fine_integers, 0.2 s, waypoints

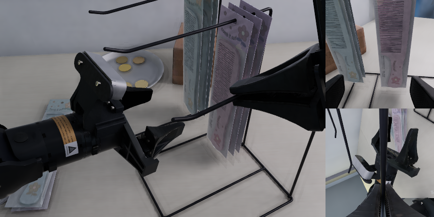R 197 -105 283, 43 78 -46, -43 -27 -86, 4. L 299 -17 160, 57 -78 -27, -82 -57 -9, 73. Camera 5 -34 450, 72 3 -69, 0 -100 -4
19669,-10489,28342,-19049,7578,-1616,416,29882,-1698,15964,18876,-10634,15056,7345

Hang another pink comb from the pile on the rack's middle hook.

19653,-10480,28343,-19070,7581,-1599,0,30127,2841,14474,20994,-10899,14693,7416
